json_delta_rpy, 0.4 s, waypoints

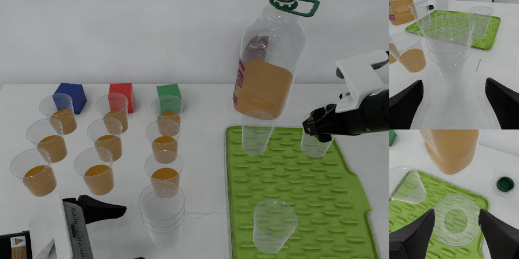R 450 -214 103, 62 22 -75, 36 -93 3, 58. L 251 123 57, 40 -81 -44, -90 -43 -4, 82. Camera 27 19 511, 70 0 -71, 0 -100 0

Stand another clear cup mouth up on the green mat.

{"right": {"position": {"x": -3.2, "y": 2.7, "z": -18.5}, "rotation": {"roll": 1.3, "pitch": 1.7, "yaw": 0.0}, "grip": 0.62}, "left": {"position": {"x": 1.9, "y": 1.5, "z": -6.8}, "rotation": {"roll": -0.4, "pitch": 1.8, "yaw": 1.4}, "grip": 0.93}}
